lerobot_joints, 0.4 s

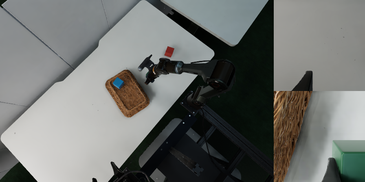R joints 14 90 -44 -7 35 14, 287 -255 115, 21 1 -98, 4 -100 0, 49. L joints -4 8 -30 -8 60 1, 127 275 296, 80 -18 -57, -15 -98 9, 97. Camera 154 29 1018, 14 -16 -98, -75 -66 0
{"right_j1.pos": 14.0, "right_j2.pos": 89.6, "right_j3.pos": -43.6, "right_j4.pos": -6.5, "right_j5.pos": 35.3, "right_j6.pos": 14.0, "right_grip.pos": 50, "left_j1.pos": -4.5, "left_j2.pos": 7.7, "left_j3.pos": -29.7, "left_j4.pos": -7.6, "left_j5.pos": 60.1, "left_j6.pos": 1.2, "left_grip.pos": 99}

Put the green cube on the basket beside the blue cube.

{"right_j1.pos": 26.7, "right_j2.pos": 94.8, "right_j3.pos": -53.4, "right_j4.pos": -10.8, "right_j5.pos": 40.9, "right_j6.pos": 29.7, "right_grip.pos": 5, "left_j1.pos": -4.5, "left_j2.pos": 7.7, "left_j3.pos": -29.7, "left_j4.pos": -7.6, "left_j5.pos": 60.1, "left_j6.pos": 1.2, "left_grip.pos": 100}
